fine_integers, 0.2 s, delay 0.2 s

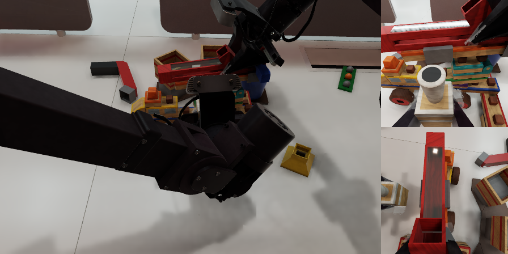R 408 -38 179, -12 62 -78, 99 17 -1, 24. L 321 4 132, 93 11 -35, 11 -99 -1, 31. Camera -74 40 533, 68 -2 -74, 0 -100 2
40764,-3772,17857,-16500,-19539,-5689,2416,32087,382,13245,-25241,-1372,-17425,3108

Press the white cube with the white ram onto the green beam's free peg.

40776,-3784,17868,-16504,-19541,-5693,0,32231,324,13453,-25024,-1471,-17444,0
